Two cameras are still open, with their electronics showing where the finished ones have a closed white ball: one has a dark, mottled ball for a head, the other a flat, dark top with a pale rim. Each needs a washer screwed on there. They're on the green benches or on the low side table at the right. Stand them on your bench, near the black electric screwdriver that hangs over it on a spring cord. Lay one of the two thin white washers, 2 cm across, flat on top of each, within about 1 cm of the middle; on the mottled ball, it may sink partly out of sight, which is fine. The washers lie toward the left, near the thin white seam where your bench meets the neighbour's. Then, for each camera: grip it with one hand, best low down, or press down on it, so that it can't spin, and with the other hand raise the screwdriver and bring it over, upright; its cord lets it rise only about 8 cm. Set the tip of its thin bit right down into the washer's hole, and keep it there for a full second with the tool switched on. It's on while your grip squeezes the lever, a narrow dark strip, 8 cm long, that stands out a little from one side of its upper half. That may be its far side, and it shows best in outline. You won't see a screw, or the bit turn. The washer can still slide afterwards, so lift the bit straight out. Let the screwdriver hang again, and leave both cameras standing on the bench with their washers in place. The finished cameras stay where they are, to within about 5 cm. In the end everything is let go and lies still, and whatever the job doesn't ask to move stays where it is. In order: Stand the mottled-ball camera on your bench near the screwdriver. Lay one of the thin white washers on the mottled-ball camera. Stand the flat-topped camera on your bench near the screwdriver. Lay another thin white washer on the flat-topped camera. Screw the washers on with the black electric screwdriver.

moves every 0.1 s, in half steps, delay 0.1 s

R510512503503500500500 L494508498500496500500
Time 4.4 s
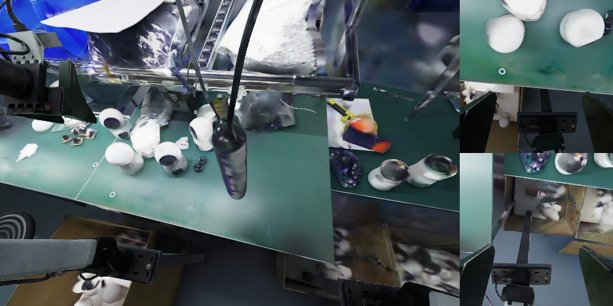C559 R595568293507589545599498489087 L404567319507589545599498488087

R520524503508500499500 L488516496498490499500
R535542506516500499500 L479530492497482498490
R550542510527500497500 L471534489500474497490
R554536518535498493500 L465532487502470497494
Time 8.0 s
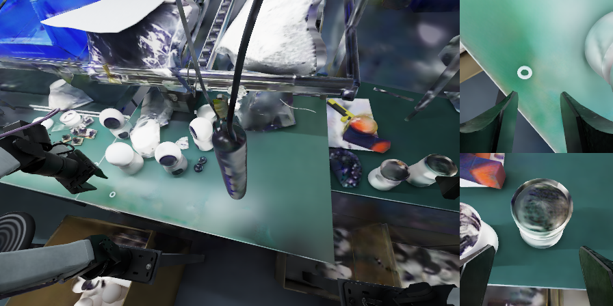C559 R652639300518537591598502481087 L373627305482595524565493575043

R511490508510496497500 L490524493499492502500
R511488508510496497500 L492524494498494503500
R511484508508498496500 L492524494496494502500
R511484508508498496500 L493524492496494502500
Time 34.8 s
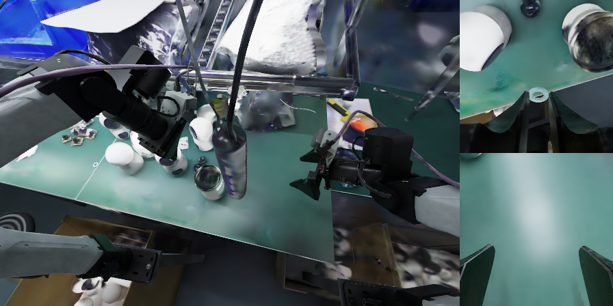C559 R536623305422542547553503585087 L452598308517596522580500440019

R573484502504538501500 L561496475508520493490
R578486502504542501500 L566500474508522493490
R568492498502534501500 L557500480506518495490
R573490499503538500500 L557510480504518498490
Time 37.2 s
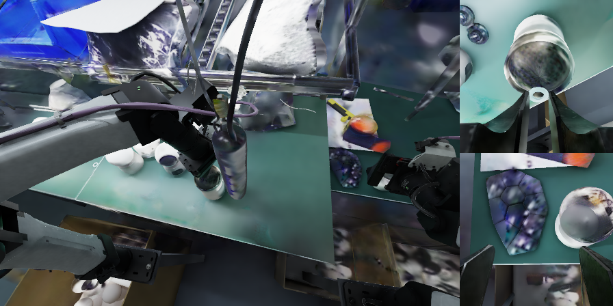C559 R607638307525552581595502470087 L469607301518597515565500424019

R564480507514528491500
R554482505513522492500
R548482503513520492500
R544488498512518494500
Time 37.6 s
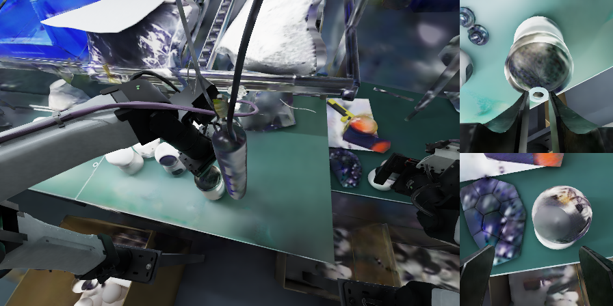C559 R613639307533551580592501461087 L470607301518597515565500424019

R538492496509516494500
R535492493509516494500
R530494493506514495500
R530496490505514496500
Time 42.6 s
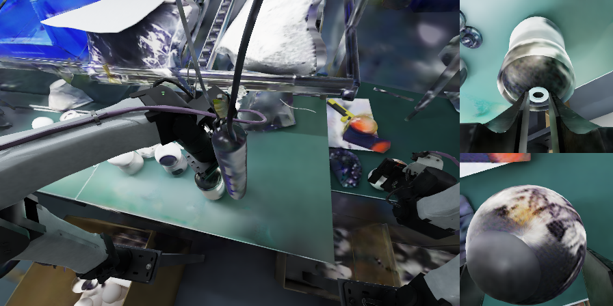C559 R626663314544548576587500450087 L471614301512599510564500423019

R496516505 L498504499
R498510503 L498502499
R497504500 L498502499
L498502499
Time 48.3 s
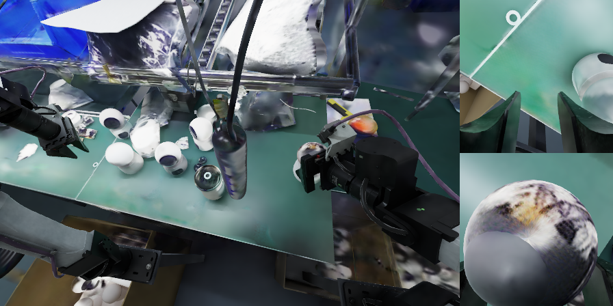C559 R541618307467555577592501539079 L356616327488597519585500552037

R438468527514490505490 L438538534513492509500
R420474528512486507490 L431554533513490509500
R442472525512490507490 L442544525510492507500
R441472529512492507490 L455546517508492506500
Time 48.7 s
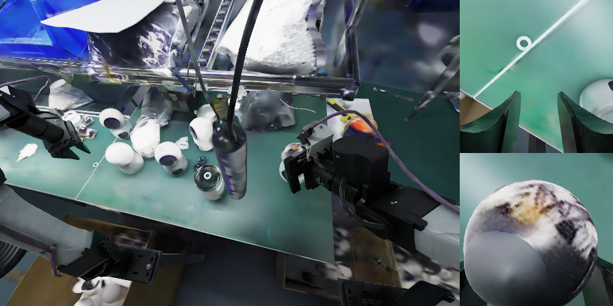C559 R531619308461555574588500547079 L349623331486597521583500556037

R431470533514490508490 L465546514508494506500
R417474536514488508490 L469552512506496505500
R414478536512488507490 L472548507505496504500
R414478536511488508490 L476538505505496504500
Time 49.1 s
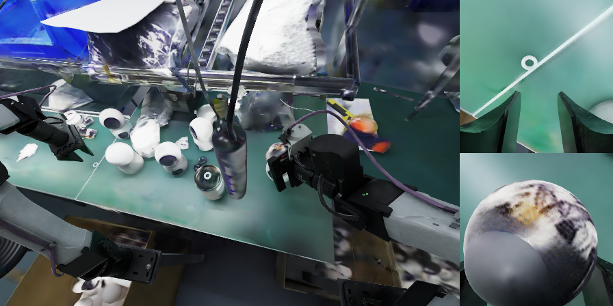C559 R519622311454555570584500554079 L346631332485597521582500557037

R417476538511488508490 L479526505506496505500
R418488534511488508490 L479516505506496505500
R423500530511488508490 L480514503505496504500
R433502523511490508490 L482510501
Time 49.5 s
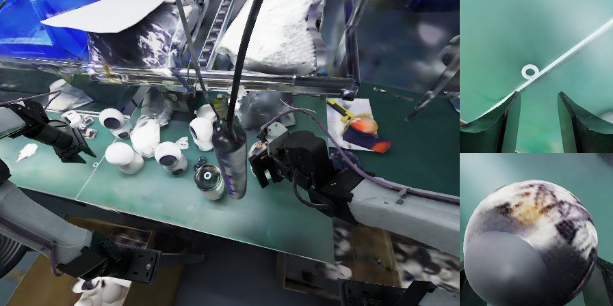C559 R509624314450554568581500559079 L346633333485596522582500557037

R455508517511494508490 L483510500
R471504516511496508490 L484510498
R480502517513498509490 L484508498
R484506511510498507490 L487508498
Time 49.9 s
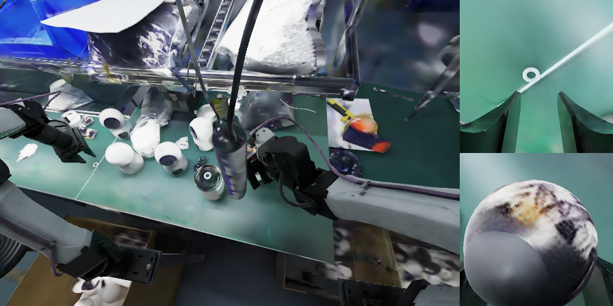C559 R504630316448553567579500561079 L345634333484596523582500558037

R491506506508498506490 L493506500
R494508501506498505490
R497512498505498504490
R498514496
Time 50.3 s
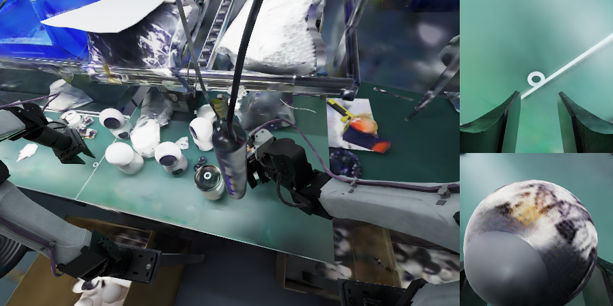C559 R502632318447551568579500561079 L344635333483596524581500559037

R498514496
R498512496
R498510496
R499506494
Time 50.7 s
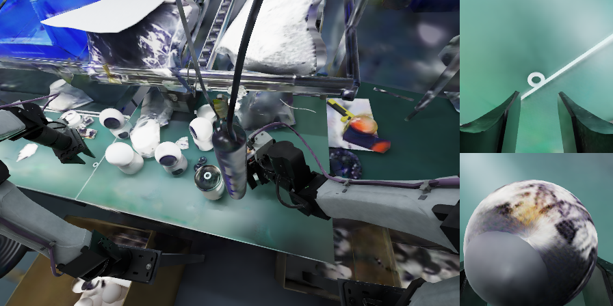C559 R502635318447550568579500561079 L344635333483596524581500559037

R500502493
R502502491
R502502491
R502502494
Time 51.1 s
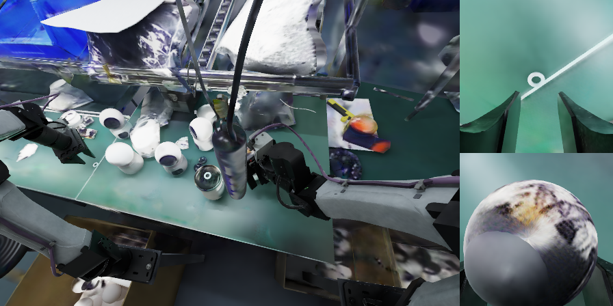C559 R502635318446549569579501561079 L344635333483596524581500559037

R502504494
R502504494
R502504494
R502504494
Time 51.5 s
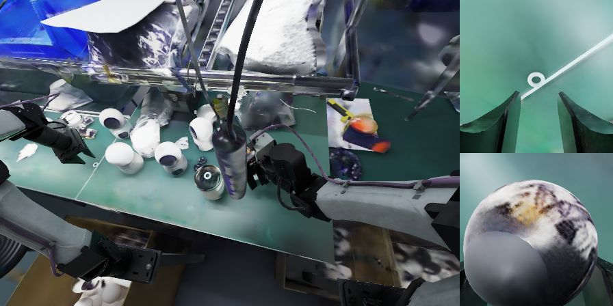C559 R502635318446548569579501561079 L344635333483596524581500559037

R501504496
R501504496
R501504496
R501504496
R501504496498500499514
R501504496498500499509
R501504496498500499509
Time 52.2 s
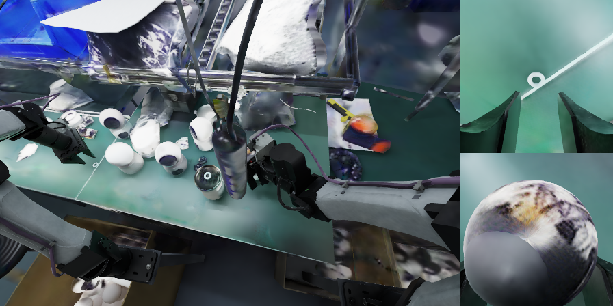C559 R502635318446548569579500562083 L344635333483596524581500559037

hold
R500496503
R500496503
R507490498
R510486493
R523472475
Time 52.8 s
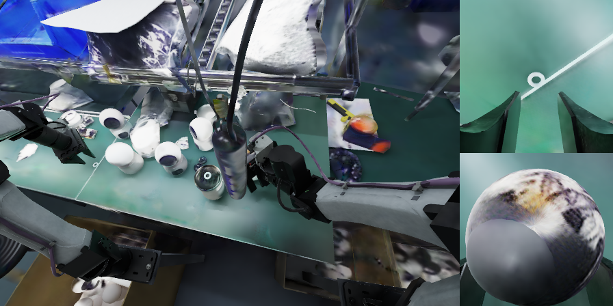C559 R503636316446550568578500562087 L344635333483596524581500559037

R532456464
R535436459508502506500
R534428460511502508500
R532424464517502515500 L496510499497500498500
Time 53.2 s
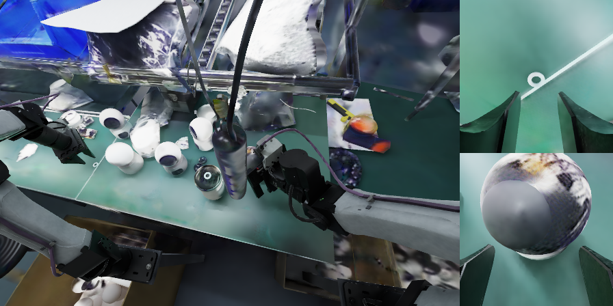C559 R507631310446548569578500562087 L344635333483596524581500559037

R528418469521502518500 L493520500494500495500
R517440483518502516500 L494518501494500495500
R509424494525502521500 L493516502495500496500
R504412498531502525500 L490508503497500498500
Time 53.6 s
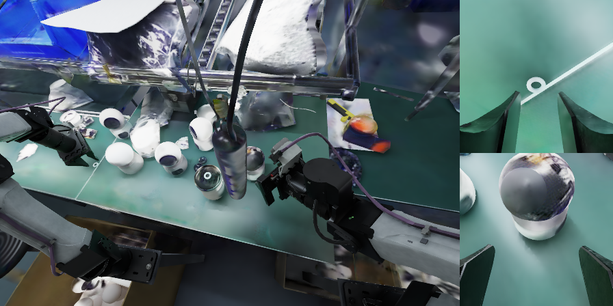C559 R512622304443541571578500562087 L344639332486597520581500559037

R504412498531502525500 L489504504
R502404501534502528500 L490506503498500499500
R499408504533502527500 L492502501
R502416501529502524500 L492500504498500499500
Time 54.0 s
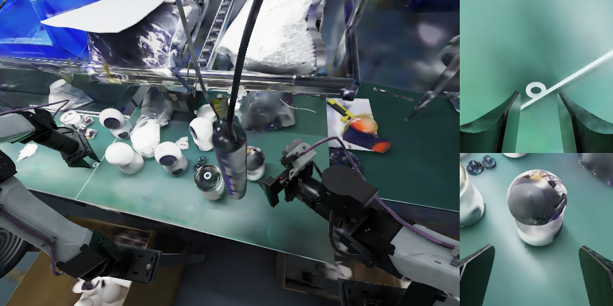C559 R514614302440529575578500562087 L344642332487598518581500559037

R500424503526502522500 L490500503
R499428504525502521500 L490500503
R499436504521502518500 L492498504
R500442503520502517500 L493500502498500499500
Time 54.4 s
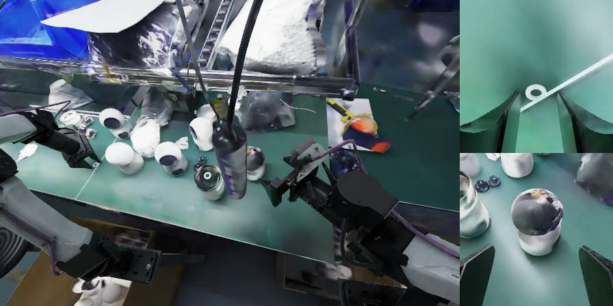C559 R514608302439519577578501562087 L344643332488598517581500559037

R502442501520502517500 L492500501
R502444501520502517500 L493502502
R500446503518502516500 L492504501
R500444503518502516500 L494506501
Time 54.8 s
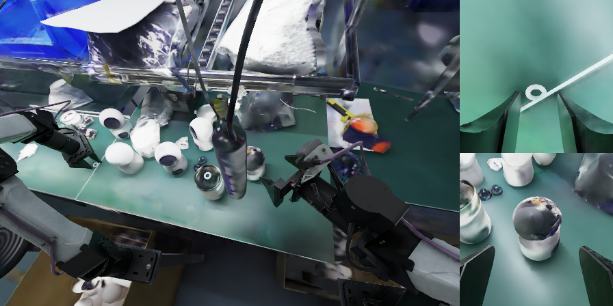C559 R515605301438514577578501562087 L344643332488598517581500559037

R500450503517502515500 L493506500
R500456503515502513500 L494506501
R499462504514502511500 L494506501
R499464504513502509500 L494506501
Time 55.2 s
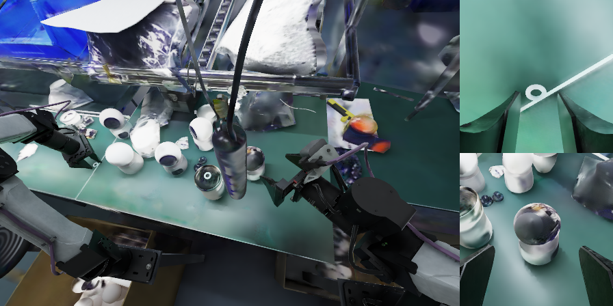C559 R515603301438511578578501562087 L344643332488598517581500559037

R499466504511502508500 L493506500
R501466506511502508500 L493506500
R500470503510500507500 L494506501
R500476503508500506500 L494506501
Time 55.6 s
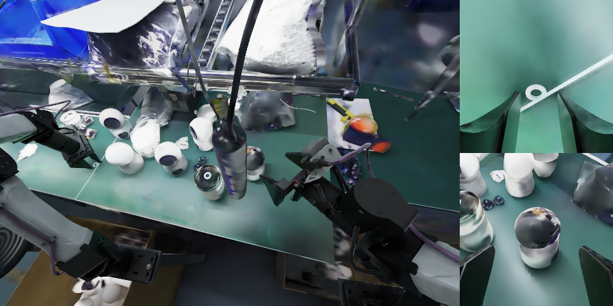C559 R515601301438508578578501562087 L344643332488598517581500559037

R500486503505500504500 L496506499
R502496501 L496506499
L497506498
R502504501 L498506499
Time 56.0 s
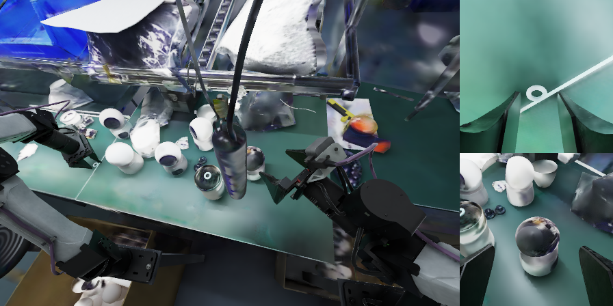C559 R514598301438504578578501562087 L344643332488598516581500559037

R502504501 L498506499
R502504501 L498506499
R502504501 L498506499
R502504501 L498506499
L498506499
L498506499
L498506499
L498506499498500499472
L498506499498500499472
L500506497498500499483
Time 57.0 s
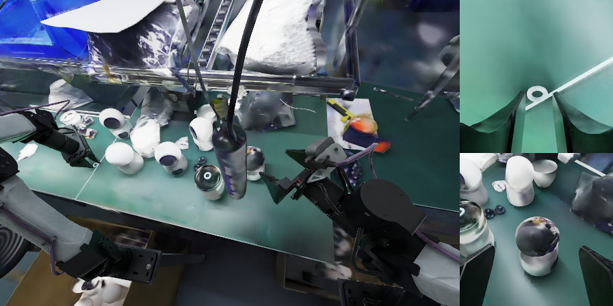C559 R514598301438504578578501562087 L344643332489598516581500559019

L500502497498500499491
L501502498498500499491
L501502498498500499491
hold
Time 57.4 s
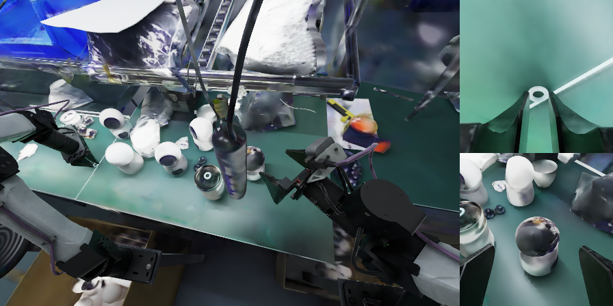C559 R514598301438504578578501562087 L344643332489598516581500559019

hold
L499486502503500502490
L498472503506500505490
L496430509514502511490
L494390515521502515490
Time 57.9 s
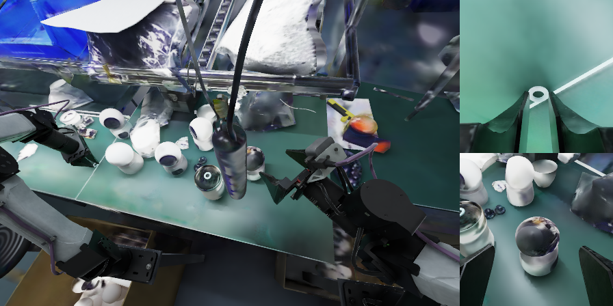C559 R514598301438504578578501562087 L344643332489598516581500559019

L511350508521504515490
L512358507519506514490
L531346498514508511490
L551346488508512506490
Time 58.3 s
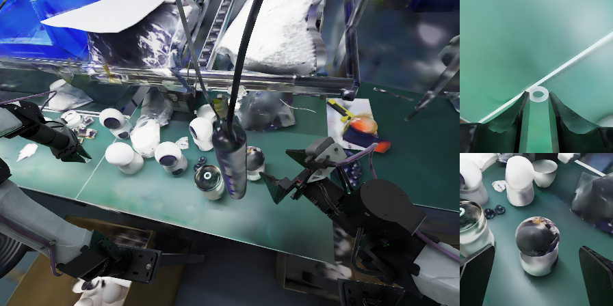C559 R514598301438504578578501562087 L343632332485596522581499559019

L574338477505516504490
L567364483505514504490
L584368477505520504490
L597378467503522502490
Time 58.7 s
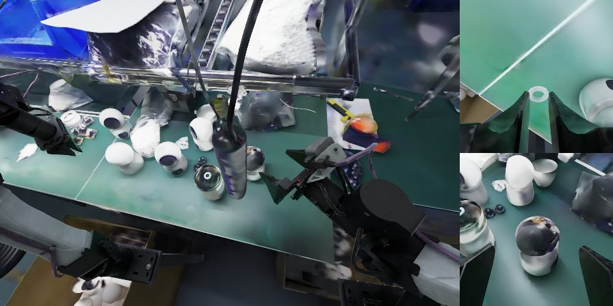C559 R514598301438504578578501562087 L349616331485596523583499556019

L608386461503526502490
L610390462506528505490
L604402460506528505490
L579432464503522502490
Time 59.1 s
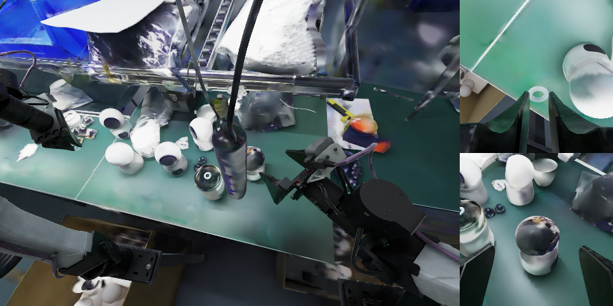C559 R514598301438504578578501562087 L362604328487596525588499548019

L581448460502524501490
L587452460502526501490
L602446459503530502490
L608440465506534502490
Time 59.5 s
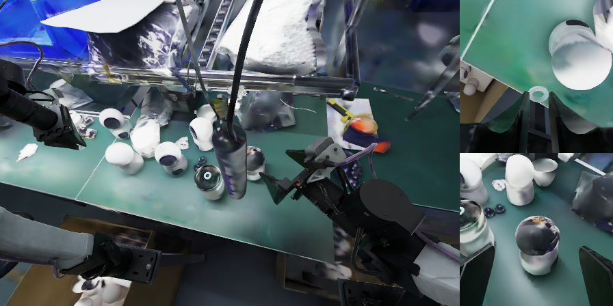C559 R514598301438504578578501562087 L373600325490596524592500539019

L609446466506536502490
L599456466504534501490
L601466470504534501490
L602470473504536501490
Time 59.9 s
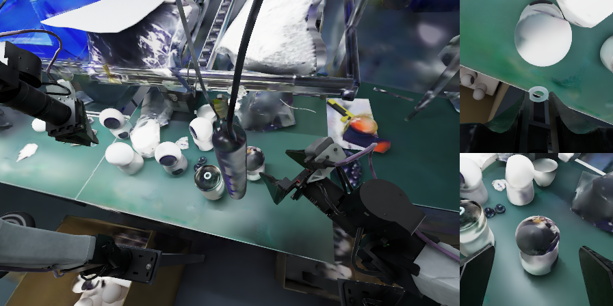C559 R514598301438504578578501563087 L389596324495596526598500521019

L598472475506536502490
L598472475507536500490
L595474476507536500490
L591474475507534500490
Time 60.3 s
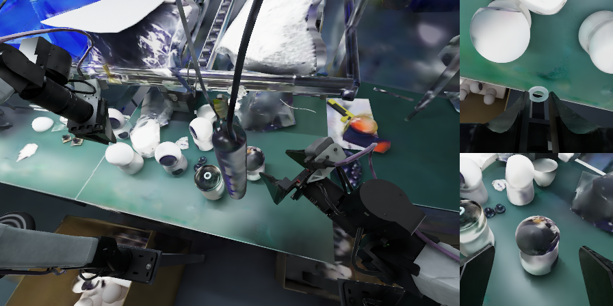C559 R514598301438504578578501563087 L402596324499597526600500504019

L595474473507536500490
L593476472508536499490
L590476472508534499490
L589478471508534499490
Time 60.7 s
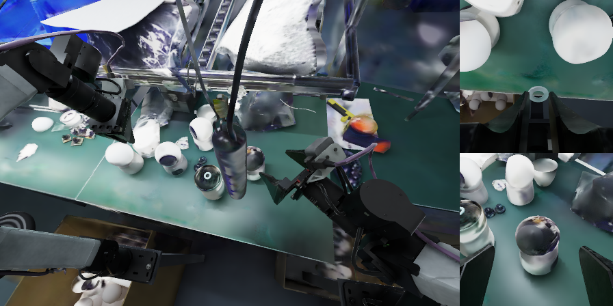C559 R514598301438504578578501563087 L417596323504597525599500485019

L591478470508534499490
L590480472507534498490
L591482475507532498490
L591484480507532498490
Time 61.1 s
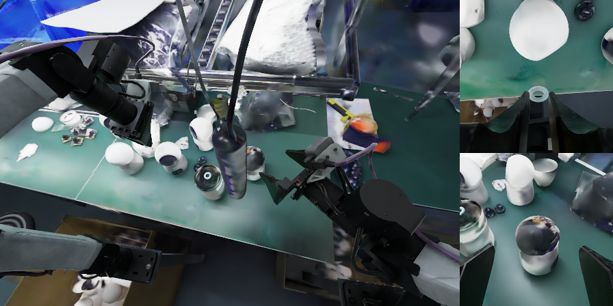C559 R514598301438504578578501563087 L431596319509597524594500466019

L596480484511532496490
L598476485512532494490
L599474486516530492490
L600474489517530490490
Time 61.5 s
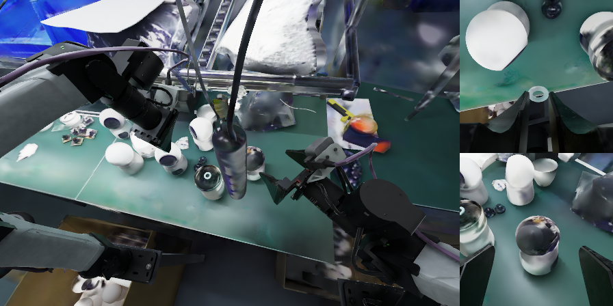C559 R514598301438504578578501563087 L447599315512597519586500448019

L575472493516520489490
L577472497516518489490
L583472499516520489490
L602474496516526489490
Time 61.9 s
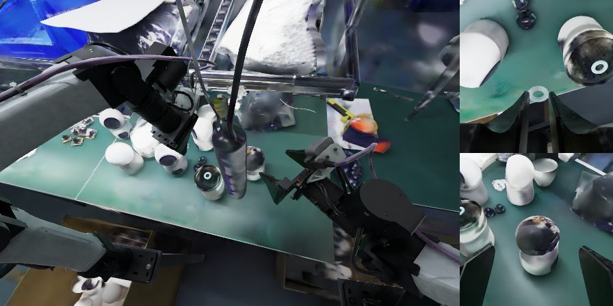C559 R514598301438504578578501563087 L456600314515597519580500440019

L581474495514520488490
L580472499514516488490
L583472502515516486490
L604472504515520486490
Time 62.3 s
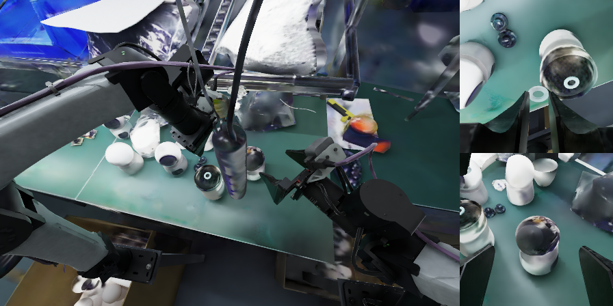C559 R514598301438504578578501563087 L467601314518597519573500432019

L583474499514516488490
L582474503512514487490
L582472506512514487490
L601472507513516485490
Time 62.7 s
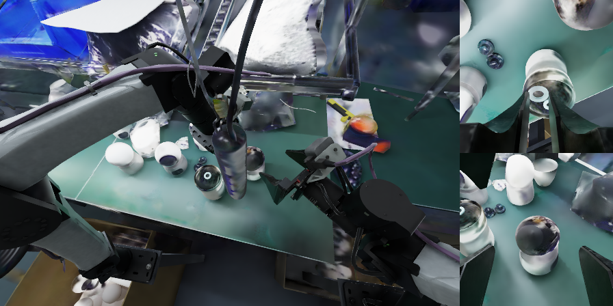C559 R514598301438504578578501563087 L479603315521596519568500427019

L581472498511514488490
L575478496510512490490
L569476501510510490490
L568478503510510490490
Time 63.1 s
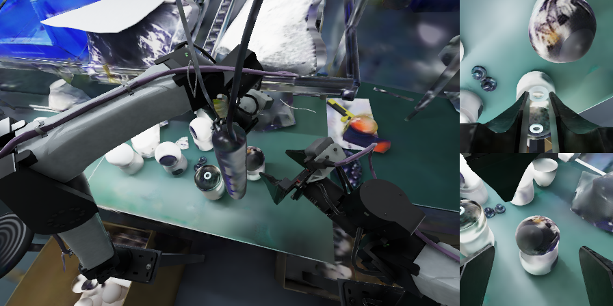C559 R514598301438504578578501563087 L491604317524595519563500423019

L560482497506510492490
L546478492506508492490
L536480489505508494490
L525482483502506497490
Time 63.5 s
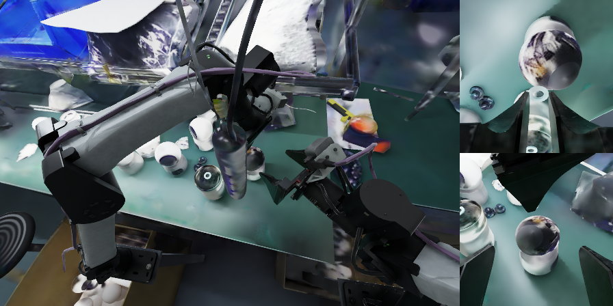C559 R514598301438504578578501563087 L499607319526594520561500421019

L523482482502506497490
L520484483502506497490
L517484480501506498490
L516484482501506498490
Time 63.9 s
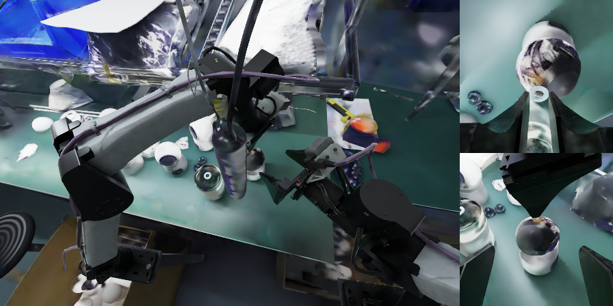C559 R514598301438504578578501563087 L501610320525595519561500421019

L514484481501506498490
L513480479501506498490
L513472479502506497490
L513470479504506495490
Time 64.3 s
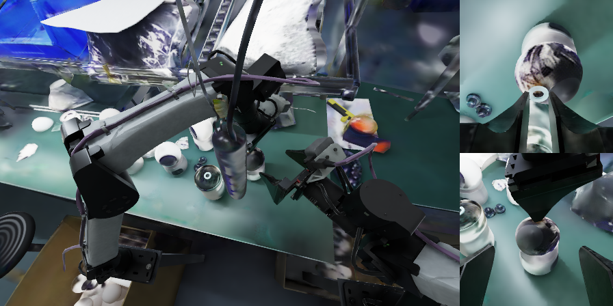C559 R514598301438504578578501563087 L501612320524595518561500421019

L511468478504506495490
L511468478504506495490
L509468477504506495490
L510468480504504495490
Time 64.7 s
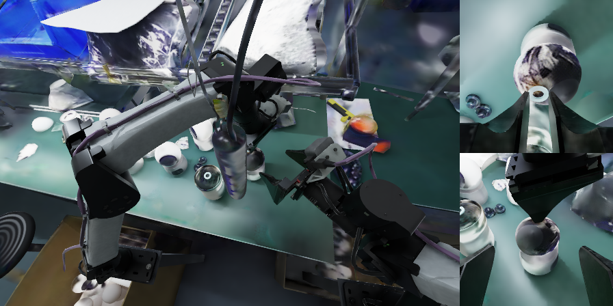C559 R514598301438504578578501563087 L502612320524595518560500420019

L505468486504502495490
L501470496504500495490
L498470503504500495490
L499472504505500494490
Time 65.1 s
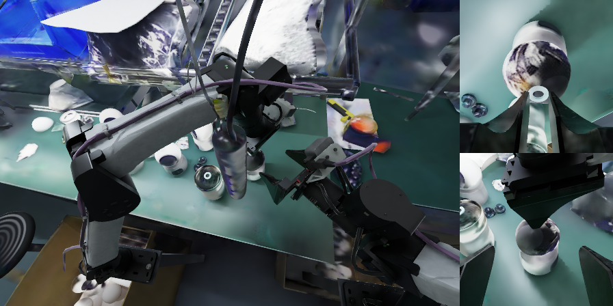C559 R514598301438504578578501563087 L503611317524595517559500419019

L499478504504500495490
L498490503
L498504503
L498510503
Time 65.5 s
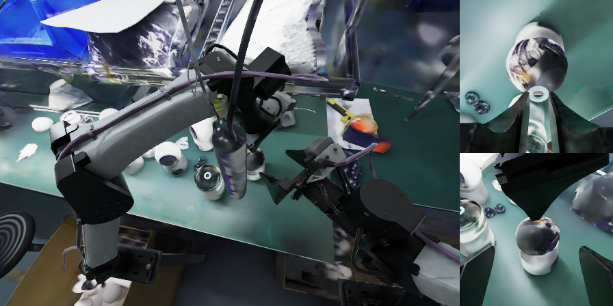C559 R514598301438504578578501563087 L503607317527594519559500419019

L499510502
L500510500
L500510500
L500510500
L500510500
L500510500
L500510500
L503516502498500503490
L505524506496498505490
L505532506495498506490
L505536506494498508490
L502534504494498508490
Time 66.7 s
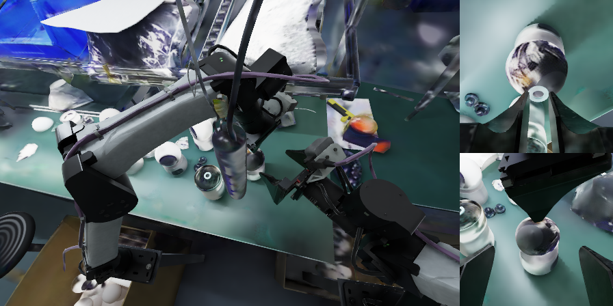C559 R514598301438504578578501563087 L504608317526595519559500419019

L500528503495500506490
L499524502496498505490
L499524502496498505490
L499528502495498506490
